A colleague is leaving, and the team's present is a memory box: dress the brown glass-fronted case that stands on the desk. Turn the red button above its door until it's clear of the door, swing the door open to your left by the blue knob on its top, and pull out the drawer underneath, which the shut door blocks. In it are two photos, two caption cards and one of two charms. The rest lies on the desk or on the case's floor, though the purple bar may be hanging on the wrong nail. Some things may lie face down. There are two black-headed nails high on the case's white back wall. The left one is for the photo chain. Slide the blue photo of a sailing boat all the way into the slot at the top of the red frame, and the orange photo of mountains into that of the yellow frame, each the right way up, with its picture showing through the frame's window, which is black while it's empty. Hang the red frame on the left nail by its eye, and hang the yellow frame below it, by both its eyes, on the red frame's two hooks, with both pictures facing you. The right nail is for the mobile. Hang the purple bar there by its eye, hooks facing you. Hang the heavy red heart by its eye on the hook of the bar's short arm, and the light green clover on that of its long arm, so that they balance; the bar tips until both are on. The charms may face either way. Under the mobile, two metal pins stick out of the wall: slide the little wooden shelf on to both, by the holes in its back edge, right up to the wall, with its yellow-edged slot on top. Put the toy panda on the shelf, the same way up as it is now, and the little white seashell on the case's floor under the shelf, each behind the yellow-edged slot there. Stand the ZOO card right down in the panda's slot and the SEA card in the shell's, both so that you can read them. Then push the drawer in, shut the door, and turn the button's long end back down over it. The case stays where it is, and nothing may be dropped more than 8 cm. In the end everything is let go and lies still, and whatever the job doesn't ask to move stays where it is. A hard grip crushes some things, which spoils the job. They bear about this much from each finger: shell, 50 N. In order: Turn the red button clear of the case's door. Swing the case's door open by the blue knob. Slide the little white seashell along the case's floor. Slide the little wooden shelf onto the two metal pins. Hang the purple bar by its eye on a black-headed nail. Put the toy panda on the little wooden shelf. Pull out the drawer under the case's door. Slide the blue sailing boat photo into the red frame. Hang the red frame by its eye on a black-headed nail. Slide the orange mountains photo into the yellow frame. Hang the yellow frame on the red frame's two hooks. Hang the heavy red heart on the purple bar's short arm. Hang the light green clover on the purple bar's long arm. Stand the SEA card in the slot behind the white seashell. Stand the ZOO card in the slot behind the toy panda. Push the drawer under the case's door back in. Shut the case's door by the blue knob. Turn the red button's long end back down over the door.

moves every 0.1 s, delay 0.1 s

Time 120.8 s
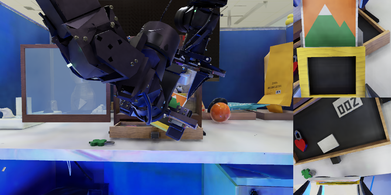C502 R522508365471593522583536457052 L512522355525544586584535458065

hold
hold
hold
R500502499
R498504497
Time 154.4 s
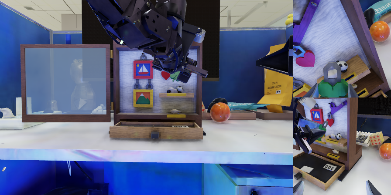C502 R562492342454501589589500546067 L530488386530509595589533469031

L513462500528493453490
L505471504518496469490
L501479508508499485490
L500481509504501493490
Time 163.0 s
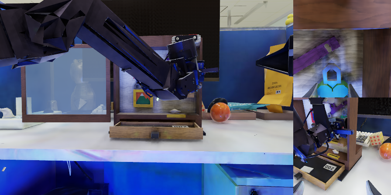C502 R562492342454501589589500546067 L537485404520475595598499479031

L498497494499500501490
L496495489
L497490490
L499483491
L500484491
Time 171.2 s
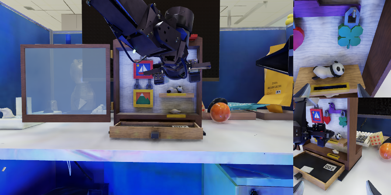C502 R562492342454501589589500546067 L526499389521535591598491481051

L478531479467493503500
L474531474467491505500
L473531471467490506500
L471533468467489508500
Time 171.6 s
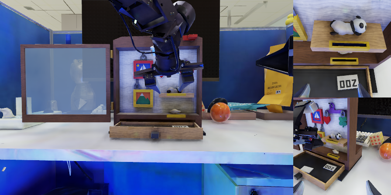C502 R562492342454501589589500546067 L518506380511569571599490494051

L469536463466488510500
L479535478478492508500
L489535494490496505500
L498523502
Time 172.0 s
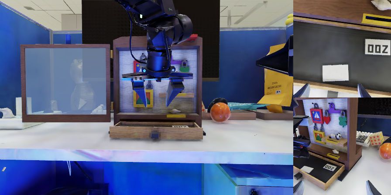C502 R562492342454501589589500546067 L509518372497587548600499507051

L501510502
L502503502
L501503501
L501503501
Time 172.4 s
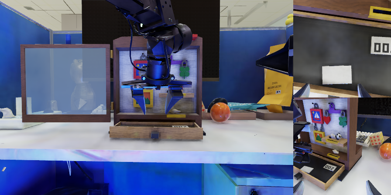C502 R562492342454501589589500546067 L509519373497588548600499508051

L501504501
L501504501
L500502500
hold
hold
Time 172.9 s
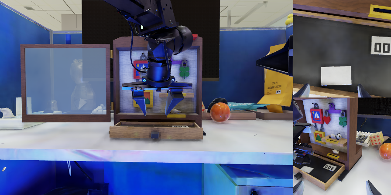C502 R562492342454501589589500546067 L509520373497588548600500508051

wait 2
L500509503
L500516505
L499518506
L499513505
L499511504
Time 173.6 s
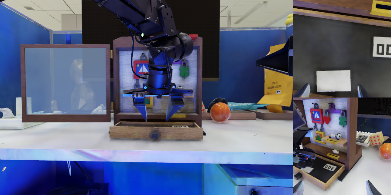C502 R562492342454501589589500546067 L510525374497587548600499508051

L499511504
L499511504
L500510503
L500508502
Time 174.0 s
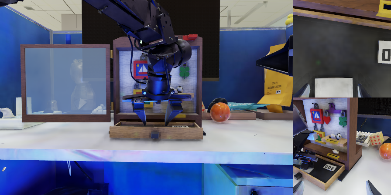C502 R562492342454501589589500546067 L509528376497587549600499509051

L499508501
L499509501
L499509501
L500506501
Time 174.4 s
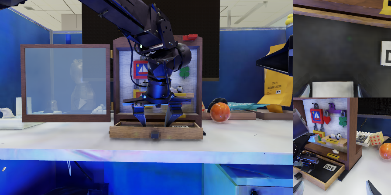C502 R562492342454501589589500546067 L509531376497587549600499509051

L499505500
L499503500
L500504500
L499504500
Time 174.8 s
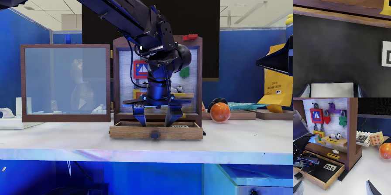C502 R562492342454501589589500546067 L509531376497587549600499508051

L499503499
L500503499
L500503499
L500503499
L501503499
L500503499
L500502499
L500502499
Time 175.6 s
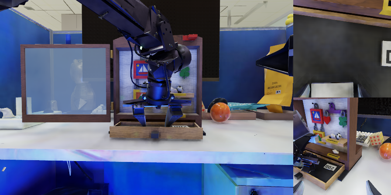C502 R562492342454501589589500546067 L509531376497587549600499508051

L500502499
L500502499
L500502499
hold
L500502499
hold
L500501499500500500460
L500502499500500500460
L500502499499500499460
L500501498499500499460
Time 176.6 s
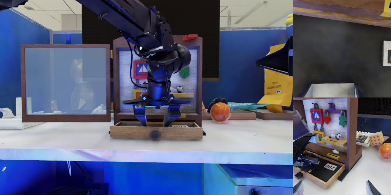C502 R562492342454501589589500546067 L509531377496587550600500508045

L501502497499501499460
L501502497
L501502498
L501502497
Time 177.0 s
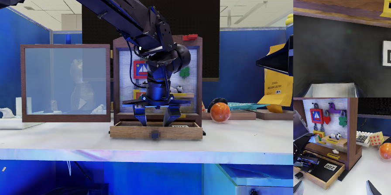C502 R562492342454501589589500546067 L509531377497586550600499508045

L501502497
L501502497
L501502498
L501502498
L501502497
R482509505502493494496 L501488494
R464518511503487488500 L501475491
R455522511505485484494 L500468489497497496490
R456522509507485484500 L501462491498494491490
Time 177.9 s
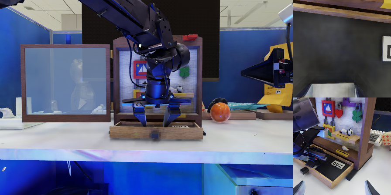C502 R551498345441506581580490559062 L509528375497588547600498508045

R457524505508486485500 L505469485490487479490
R457525502509486485500 L511479483484482468490
R457526499510486486500 L511484486479478465490
R457526497509486487500 L511483487476478465490
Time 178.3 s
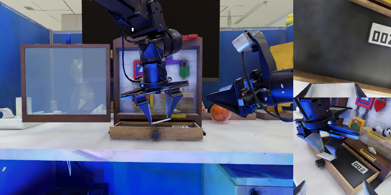C502 R533509346428512568563472572061 L512524367520594527591472531044

R470515501507491492500 L512483483472481466490
R483505507504497496500 L513482481470484467490
R491501509 L511483485475489473490
R493502507 L508484489480493478490
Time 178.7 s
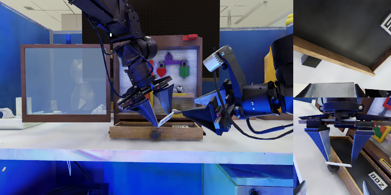C502 R524513348423513563555463575061 L514523360552586498566462565044

R496503504 L505485493486497483490
R497503502 L503486495490498486490
R498503501 L503488498494499490490
L503489499497500493490
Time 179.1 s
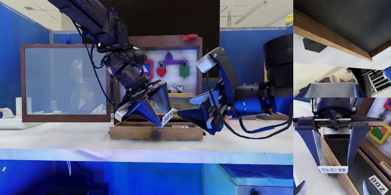C502 R523513349423514563555463575061 L515522357566574485557464574044

L503490501500500496490
L502492502
L502493503
L501493503
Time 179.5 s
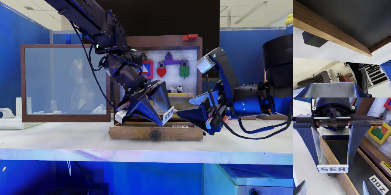C502 R523514349424514563555463575061 L515521357568572484556464575044

L501492503
L501493503
L501494502
L501495501
L500496501
L500497500
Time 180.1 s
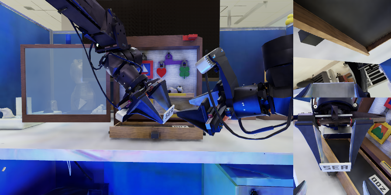C502 R523514349424514563555463575061 L515520357568572485556463574044

hold
hold
hold
hold
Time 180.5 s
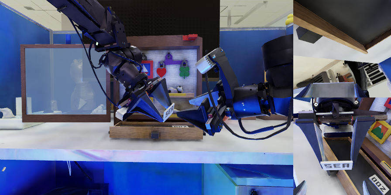C502 R523514349424514563555463575061 L516519358568571485556462574044

R494501505
R490502508
R491501508500501499500
R493500508
R493500507
